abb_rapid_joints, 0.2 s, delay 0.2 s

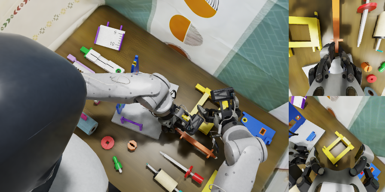R joints -70 -53 82 -92 -47 -36 46, 514 -236 151, 58 58 -57, 70 -71 0, 121. L joints 33 -95 -20 -59 51 -35 -53, 377 -173 63, -3 -49 -87, -100 5 1, 10. Camera 113 -203 1105, 28 19 -94, 55 -83 0
T_ROB_R: MoveAbsJ [-69.9,-53.2,82.1,-92.1,-46.8,-36.1,45.7], vmax, fine, tool0;
T_ROB_R: g_MoveTo 120.6;
T_ROB_L: MoveAbsJ [33.2,-95.4,-20.0,-59.5,50.7,-35.1,-53.2], vmax, fine, tool0;
T_ROB_L: g_MoveTo 10.1;

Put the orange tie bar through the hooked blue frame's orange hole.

T_ROB_R: MoveAbsJ [-69.8,-52.6,81.7,-92.1,-46.6,-35.9,45.5], vmax, fine, tool0;
T_ROB_L: MoveAbsJ [32.2,-93.9,-21.6,-64.6,47.4,-34.0,-58.2], vmax, fine, tool0;
T_ROB_L: g_MoveTo 0.0;
